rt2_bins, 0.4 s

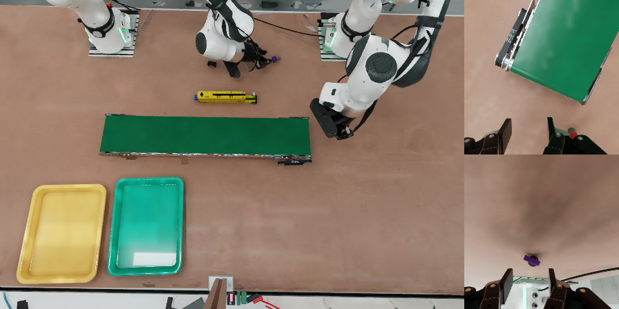R 93 169 46, -32 73 -61, -92 -40 0, 47. L 478 357 164, 0 0 -100, -91 -42 0, 47. Camera 865 19 1036, -32 1 -95, -1 100 1

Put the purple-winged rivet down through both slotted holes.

0 124 138 120 128 128 128 121 128 128 128 128 128 128 120
